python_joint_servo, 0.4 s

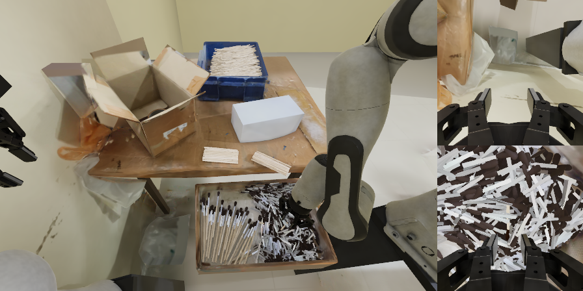R joints 31 56 21 -154 12 206 52, 125 -162 -149, -17 13 -98, -89 -44 10, 30. L joints 14 -59 -5 -168 -5 108 61, 246 471 287, 0 0 -100, -100 6 0, 46. Camera -5 150 561, 61 -15 -78, -23 -97 0
right.servo_j([0.534, 0.972, 0.371, -2.682, 0.218, 3.594, 0.900])
right.gripper.move(0.030)
left.servo_j([0.243, -1.037, -0.089, -2.926, -0.083, 1.885, 1.070])
left.gripper.move(0.046)

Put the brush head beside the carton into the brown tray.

right.servo_j([0.466, 0.656, 0.474, -2.854, 0.250, 3.430, 0.963])
